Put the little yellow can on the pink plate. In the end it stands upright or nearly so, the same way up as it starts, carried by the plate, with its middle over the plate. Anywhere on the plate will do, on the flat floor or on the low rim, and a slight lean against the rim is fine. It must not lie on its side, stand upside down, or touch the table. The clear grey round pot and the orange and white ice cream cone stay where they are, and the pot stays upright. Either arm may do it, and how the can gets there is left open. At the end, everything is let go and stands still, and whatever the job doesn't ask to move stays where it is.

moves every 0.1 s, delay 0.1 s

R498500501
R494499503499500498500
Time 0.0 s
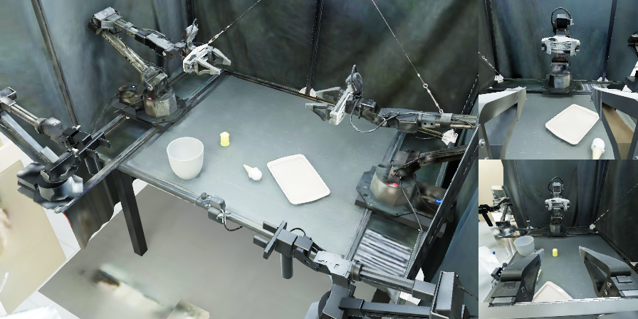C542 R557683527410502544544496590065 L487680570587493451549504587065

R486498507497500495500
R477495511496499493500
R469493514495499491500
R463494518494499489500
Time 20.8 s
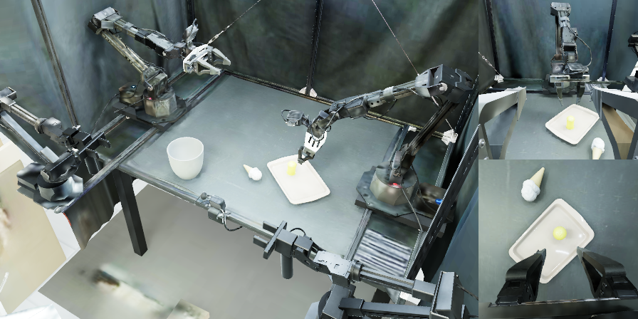C542 R553735517460591510533504594056 L487680570587493451549504587065

hold
hold
hold
hold
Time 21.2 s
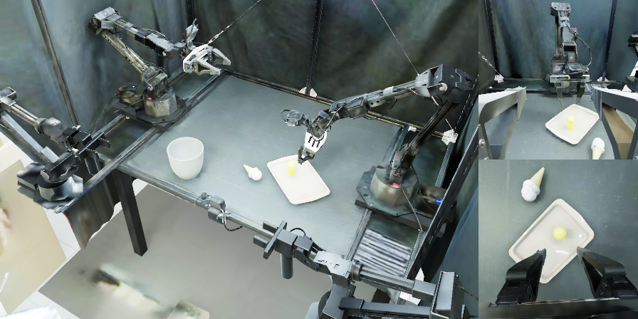C542 R553735517460591510533504594056 L487680570587493451549504587065

hold
hold
hold
hold
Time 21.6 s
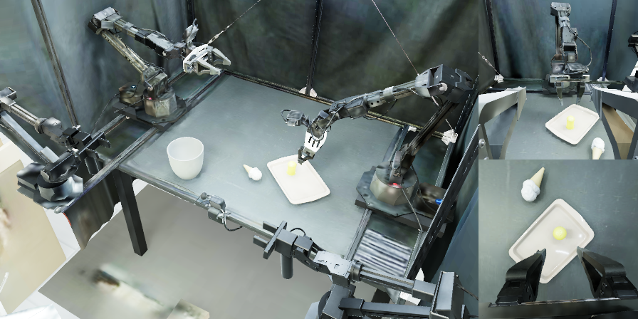C542 R553735517460591510533504594056 L487680570587493451549504587065

done
